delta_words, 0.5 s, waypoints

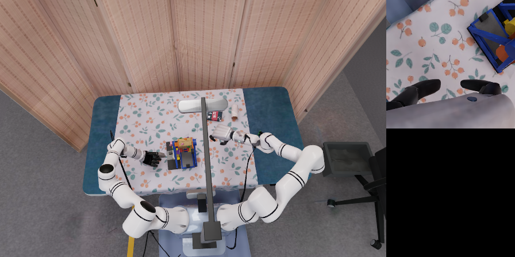R 117 1160 517, -16 97 -19, -87 -5 49, 29, tips -8 97 120, -21 120 148, -26 82 95, -39 82 75, -56 86 66. L -197 1265 479, 93 -2 36, -2 99 11, 26, tips 15 94 115, 38 124 140, 39 81 90, 54 82 79, 65 87 60. Camera 1359, -2 89 46, 100 2 0

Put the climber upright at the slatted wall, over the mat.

R right 55 down 25 away 19 tipnear 1 cw 15 tipleft 2 open 9t500500500i500501500 L right 0 open 6t500500499i500499500r500500500
